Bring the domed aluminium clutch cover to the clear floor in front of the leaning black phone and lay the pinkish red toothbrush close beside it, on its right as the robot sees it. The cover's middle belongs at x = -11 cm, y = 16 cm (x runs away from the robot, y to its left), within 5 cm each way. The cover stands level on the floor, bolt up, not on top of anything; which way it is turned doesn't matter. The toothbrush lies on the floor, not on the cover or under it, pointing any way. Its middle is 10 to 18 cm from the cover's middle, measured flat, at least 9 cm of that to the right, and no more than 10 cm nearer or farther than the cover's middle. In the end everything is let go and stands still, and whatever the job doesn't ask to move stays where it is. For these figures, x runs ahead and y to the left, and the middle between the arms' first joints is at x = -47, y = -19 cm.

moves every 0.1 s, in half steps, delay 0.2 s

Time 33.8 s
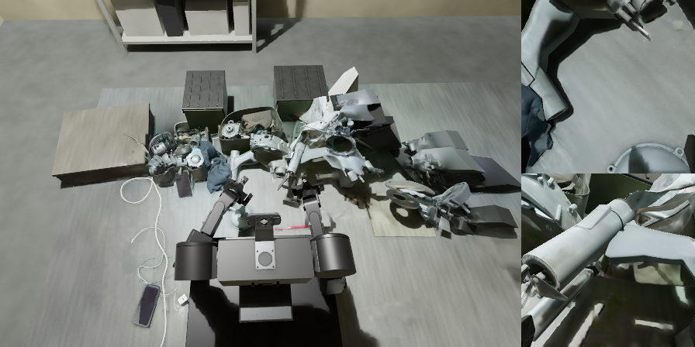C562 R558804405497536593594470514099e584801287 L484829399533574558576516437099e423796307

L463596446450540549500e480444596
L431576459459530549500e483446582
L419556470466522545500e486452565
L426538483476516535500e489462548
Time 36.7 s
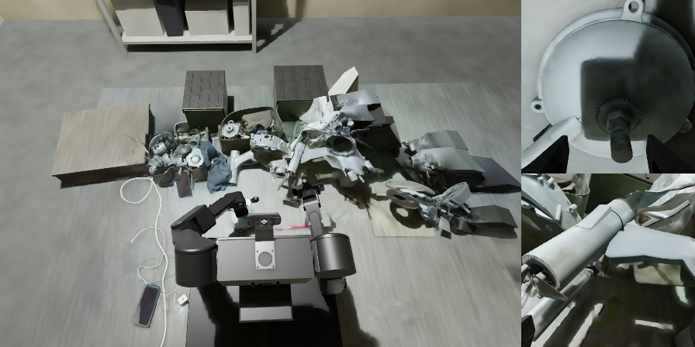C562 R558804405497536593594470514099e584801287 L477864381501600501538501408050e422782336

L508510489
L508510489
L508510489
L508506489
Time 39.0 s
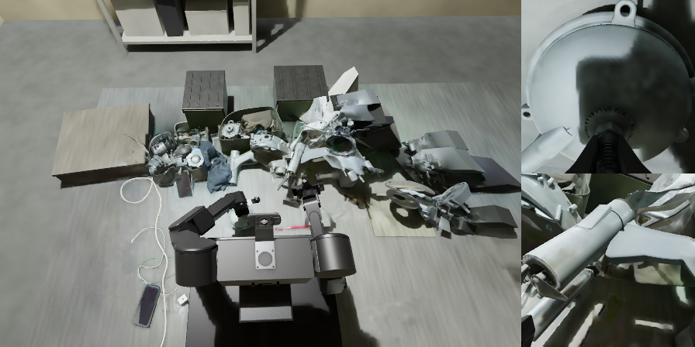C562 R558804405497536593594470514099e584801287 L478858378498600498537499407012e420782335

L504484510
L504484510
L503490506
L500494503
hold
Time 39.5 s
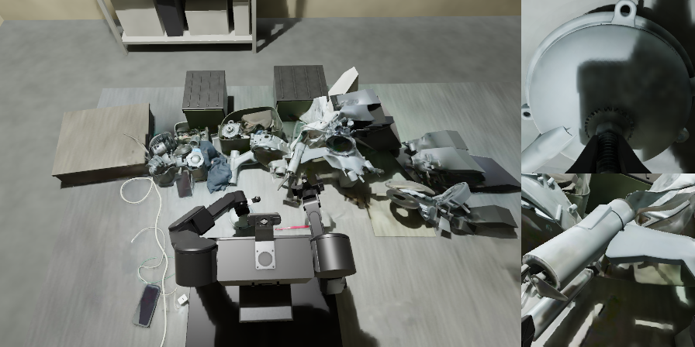C562 R558804405497536593594470514099e584801287 L479857378500600499537499407012e419782335

hold
hold
hold
L469500500
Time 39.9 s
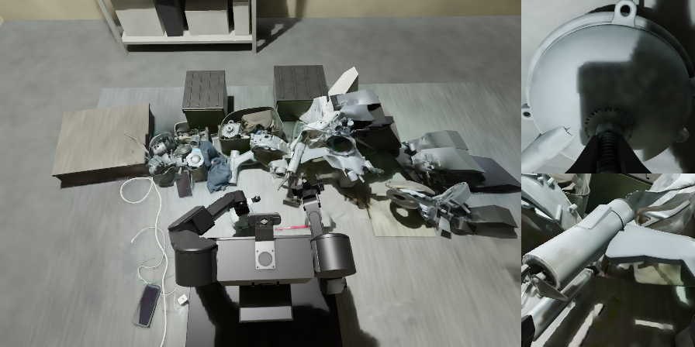C562 R558804405497536593594470514099e584801287 L479856379500600500537500407012e418782334

L439500499
L441502500
L442502499
L449500494
L434500496
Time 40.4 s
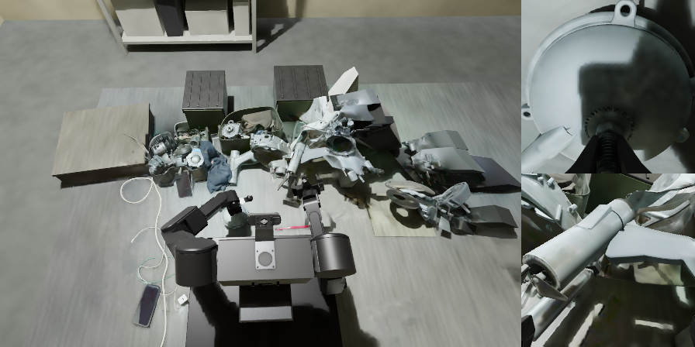C562 R558804405497536593594470514099e584801287 L468856379499600500539500408012e412779333

L435502497
L438504497
L442504496
L426504494
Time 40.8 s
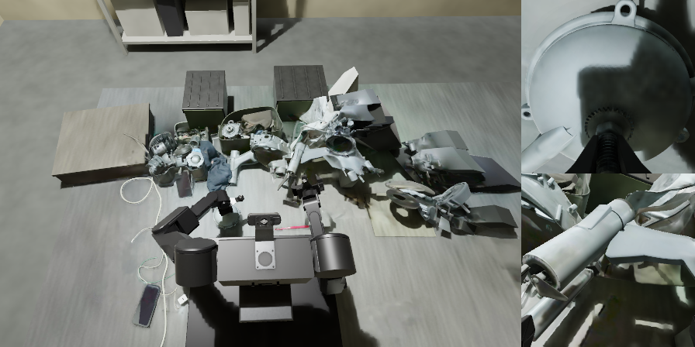C562 R558804405497536593594470514099e584801287 L457855379499600500538501408012e405775330

L428504496
L431504496
L434506496
L419506496
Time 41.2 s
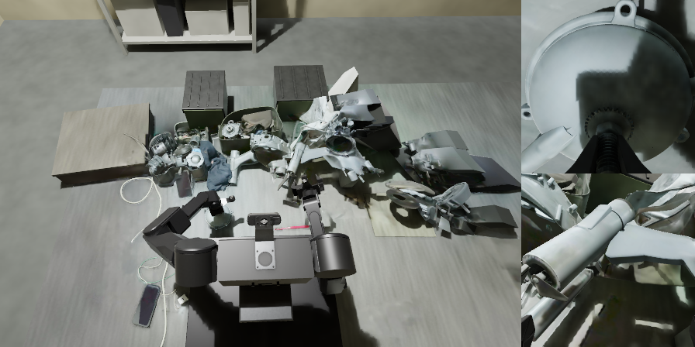C562 R558804405497536593594470514099e584801287 L446855378500600500537500407012e398771327

L425506499500496506490
L425508501500496506490
L429510503
L424510503
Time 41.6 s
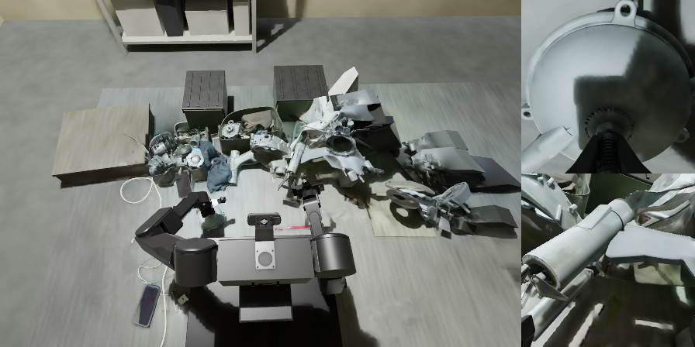C562 R558804405497536593594470514099e583801287 L435856377501600500537500407012e393768325

L424524506500496508490
L439538504500498506490
L469540500
L487534499
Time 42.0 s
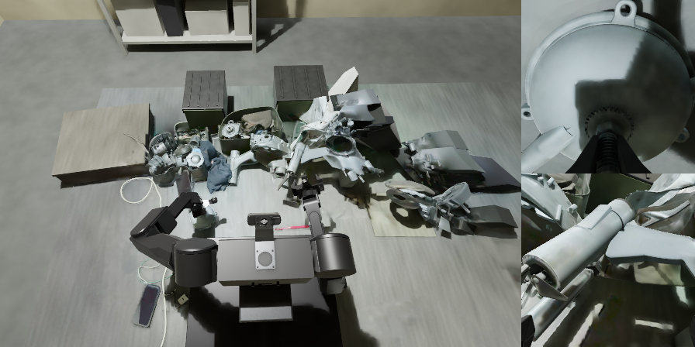C562 R558804405497536593594470514099e583801287 L423858377502600501537501407012e391765324

L500526503
L500524506
L494516503499500504539
L493506504499500504539
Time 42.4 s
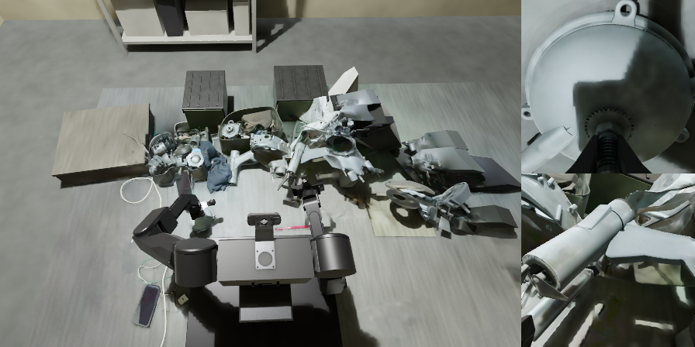C562 R558804405497536593594470514099e583801287 L421864376502600501538500407012e392766325

L496502504500500503532
L497504503500500503512
L496506499
L497506497
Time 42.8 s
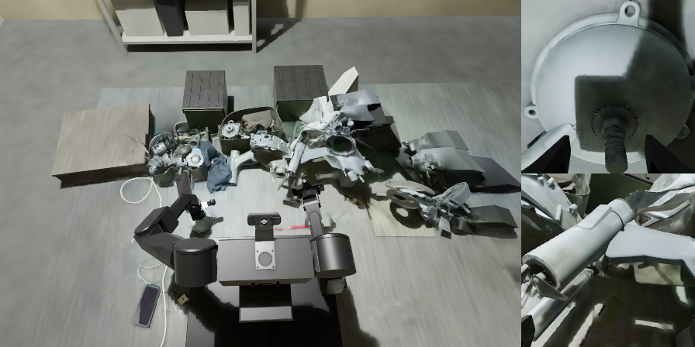C562 R558804405497536593594470514099e583801287 L421865377501600501538500407048e393767326

L497506497
L499476499
L500444500
L496408504
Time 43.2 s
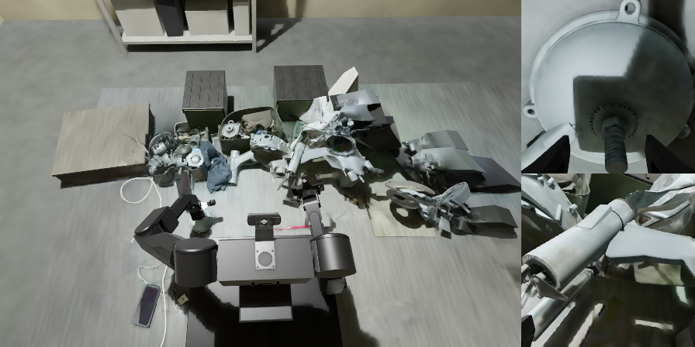C562 R558804405497536593594470514099e583801287 L421865376499600500538500407048e392766326

L477388506
L469398508
L473412510506502497500
L490450504
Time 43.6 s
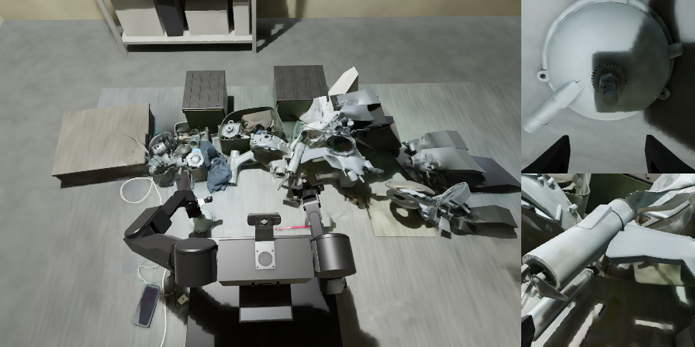C562 R558804405497536593594470514099e583801287 L418850376499600498539499408048e386760322

L497478503
L503492500
L503494500
L503494500
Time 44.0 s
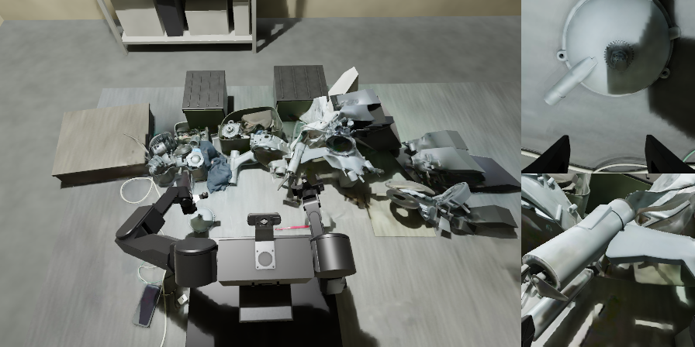C562 R558804405497536593594470514099e583801287 L415842377500600500538500408048e382755320

L504494501
L501494501
hold
hold
hold
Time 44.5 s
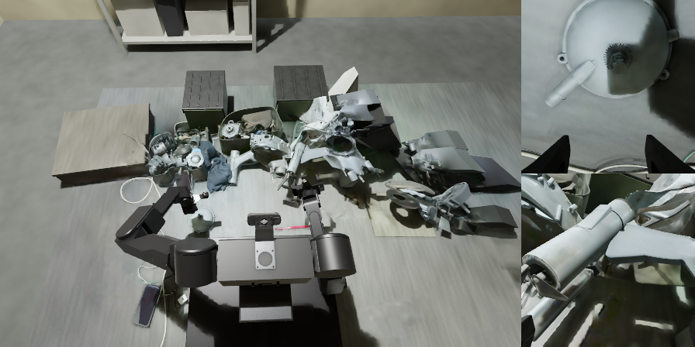C562 R558804405497536593594470514099e583801287 L416842377500600500538500407048e382755320

hold
hold
hold
R504520487493486496460
R509540475486474492460
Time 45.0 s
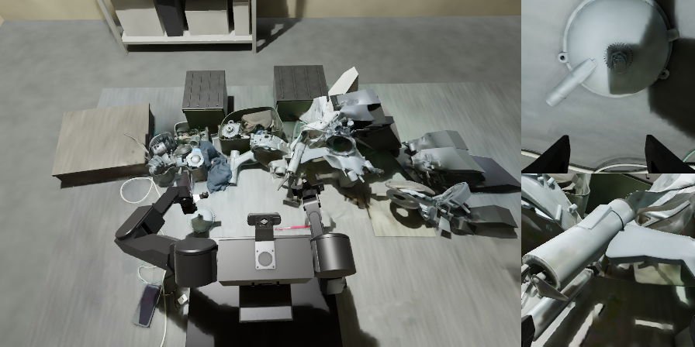C562 R558804405497536593594470514099e584800287 L415841377500600500538500407048e382755320

R530556465480470483460
R537566460479468482481
R528566460479468484500
R525564460477468483500
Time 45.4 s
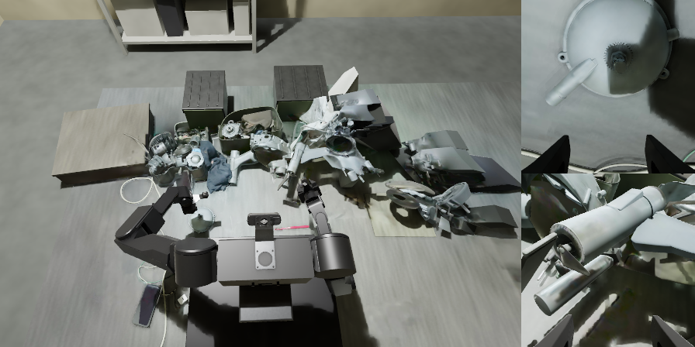C562 R557810401482544588588468534046e593797286 L415841377500600500538500407048e382755320

R528564460477468483500
R530564462480468483500
R531564463480468483500
R530562465479468484500
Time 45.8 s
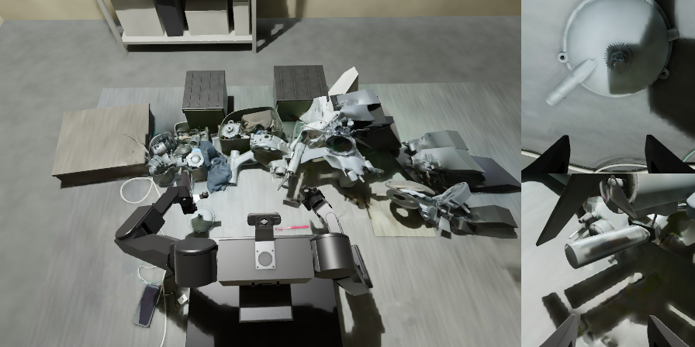C562 R559821393466557575574467558045e606790287 L415841377500600500538500407048e382755320

R531556472479468484500
R533548479482468484500
R534548477482470484500
R534554472483470483500
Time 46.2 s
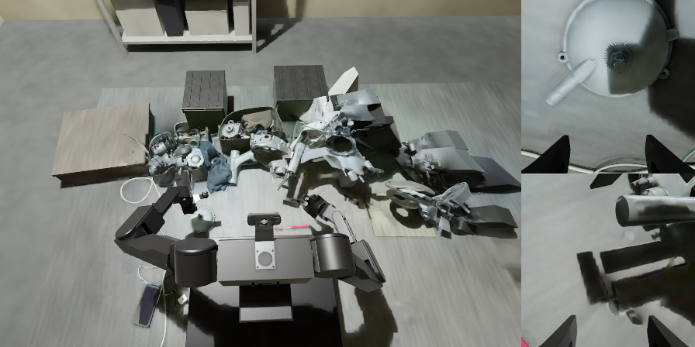C562 R560833385455570556554471579045e615783291 L415841377500600500538500407048e382755320

R534556472483468483500
R537556472480468483500
R540552477482470482500
R540552477482470482500
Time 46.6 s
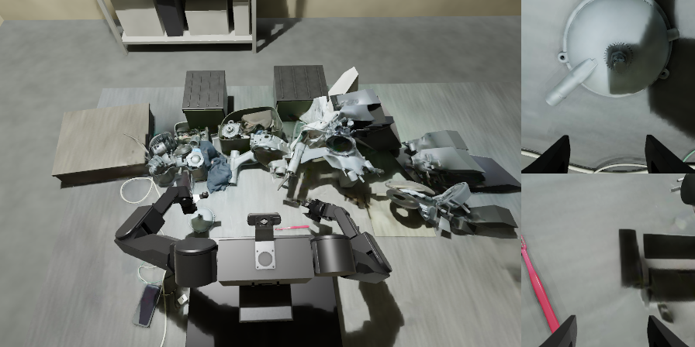C562 R561844378449579535531479593045e620778299 L415841377500600500538500407048e382755320

R533532487490482487500
R534528492492486489500
R535530484490482487500
R535532487489482486500
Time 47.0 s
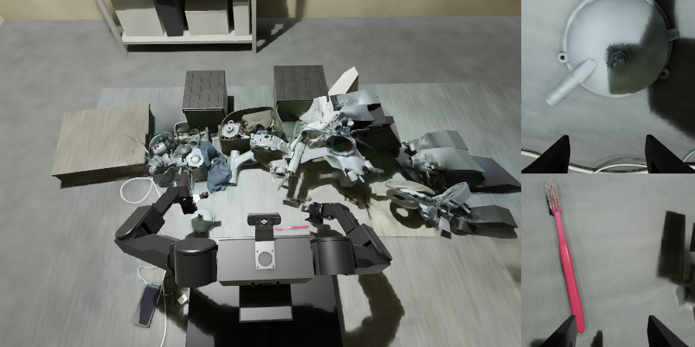C562 R563852373450585518514487598045e620776307 L415841377500600500538500407048e382755320

R531516497493490490500
R528514497494492492500
R525514494496492493500
R524516496496492493500
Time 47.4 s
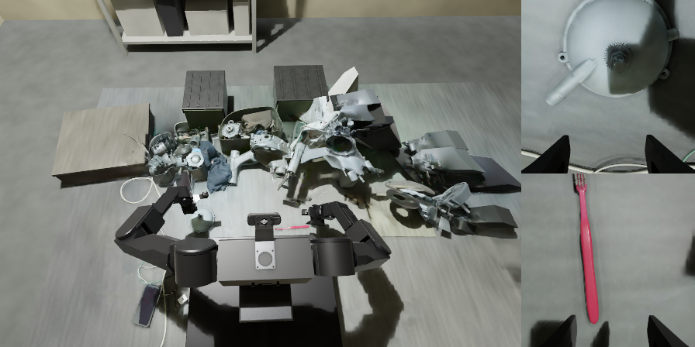C562 R565857369453588506500493600045e620775313 L415841377500600500538500407048e382755320

R523512497496492493500
R521512499496492493500
R520510500496492493500
R520512497496494493500
